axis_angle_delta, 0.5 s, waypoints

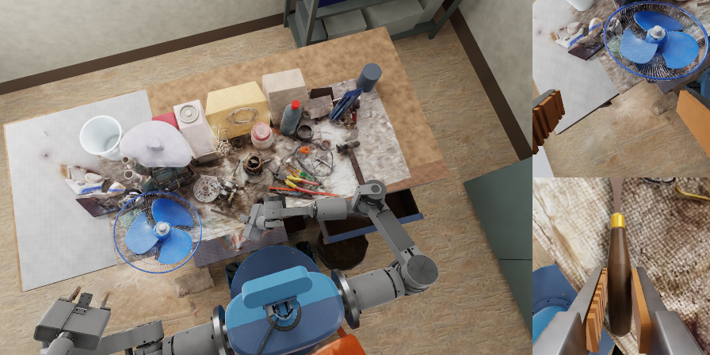R 332 40 19, 22 31 -93, 81 -58 0, 14. L 213 492 420, 55 -3 -83, -50 -81 -30, 68. Camera 175 3 1348, 23 -7 -97, -28 -96 0

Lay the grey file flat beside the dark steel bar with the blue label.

right position: 0.5 -2.2 2.5; rotation: -0.01 -0.02 1.00 7.4; gripper: 0.0
left position: 0.0 0.0 0.0; rotation: -1.00 0.00 0.06 0.1
